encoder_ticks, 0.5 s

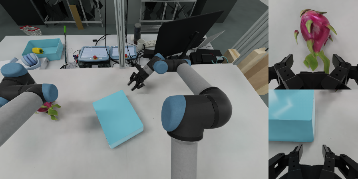R joints -181 -39 62 -82 -46 -130, 691 -34 76, -36 70 -61, 89 45 -1, 44. L joints -179 -74 103 -117 -79 -58, 551 522 142, -3 18 -98, 86 -50 -12, 85. Camera 191 -10 812, 54 -5 -84, -6 -100 2
-10,1610,2749,1114,1529,567,44,7,1206,3217,717,1148,1383,85

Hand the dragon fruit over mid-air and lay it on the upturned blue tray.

-10,1610,2749,1114,1529,567,44,8,1290,3272,582,1152,1379,85
